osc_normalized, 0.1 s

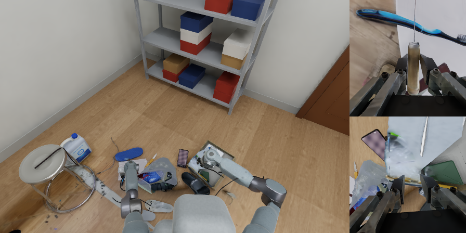R 560 -88 269, 28 15 -95, -42 -87 -26, 28. L 551 481 17, 18 23 -96, 97 11 21, 20. Camera -65 63 1548, 65 3 -76, 5 -100 0

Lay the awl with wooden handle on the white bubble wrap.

[0.000, 0.000, 0.000, 0.000, 0.000, 0.000, 0.40, 0.000, 0.000, 0.000, 0.000, 0.000, 0.000, 1.00]
